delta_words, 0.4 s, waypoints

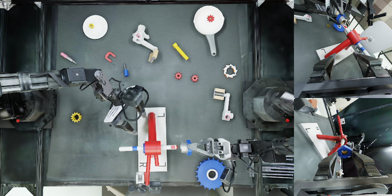R 132 686 -120, -100 0 -2, 0 -98 19, 43. L -34 706 -48, 60 45 -66, -45 -50 -75, 61. Camera 832, -1 100 6, 100 1 0

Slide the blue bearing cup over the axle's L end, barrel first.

R down 8 near 1 tipaway 1 tipright 1 close 43 L right 0 open 1
